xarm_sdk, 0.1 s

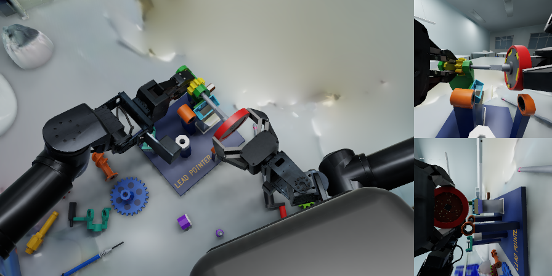R 352 -83 184, 91 34 -22, -34 94 4, 96. L 480 -27 189, 36 -88 -31, -11 29 -95, 22. Camera 164 42 907, 23 -9 -97, -36 -93 0
right.set_servo_cartesian([351.7, -82.6, 183.6, 170.9, 76.9, -169.1])
right.set_gripper_position(763)
left.set_servo_cartesian([479.8, -27.3, 188.7, -108.2, 0.6, -158.1])
left.set_gripper_position(173)

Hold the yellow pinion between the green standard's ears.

right.set_servo_cartesian([357.7, -81.8, 183.4, 171.8, 76.8, -168.2])
right.set_gripper_position(562)
left.set_gripper_position(0)
